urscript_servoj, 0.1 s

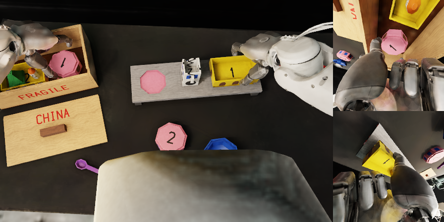R joints 101 -39 -31 80 -89 8 -8, 533 -162 76, 0 1 -100, -99 -15 0, 74, tips -64 -48 202, -65 -137 202, -28 -75 100, -8 -78 93, 10 -86 82. L joints 80 -58 -1 64 -115 7 23, 530 376 76, 0 0 -100, 98 -19 0, 89, tips -59 47 197, -60 152 197, -26 77 97, -6 79 93, 13 86 84. Camera 175 37 783, 30 2 -96, 6 -100 0
servoj([1.7683, -0.6821, -0.5478, 1.3951, -1.5534, 0.1378, -0.1420]) # right
rq_move(57) # right
set_thumb([-0.064, -0.048, 0.202]) # right
set_index([-0.065, -0.137, 0.202]) # right
set_middle([-0.028, -0.075, 0.100]) # right
set_ring([-0.008, -0.078, 0.093]) # right
set_little([0.010, -0.086, 0.082]) # right
servoj([1.3970, -1.0210, -0.0208, 1.1101, -2.0006, 0.1275, 0.4034]) # left
rq_move(31) # left
set_thumb([-0.059, 0.047, 0.197]) # left
set_index([-0.060, 0.152, 0.197]) # left
set_middle([-0.026, 0.077, 0.097]) # left
set_ring([-0.006, 0.079, 0.093]) # left
set_little([0.013, 0.086, 0.084]) # left

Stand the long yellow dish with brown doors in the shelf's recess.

servoj([1.7576, -0.6906, -0.5507, 1.3986, -1.5620, 0.1145, -0.1422]) # right
rq_move(171) # right
rq_move(24) # left
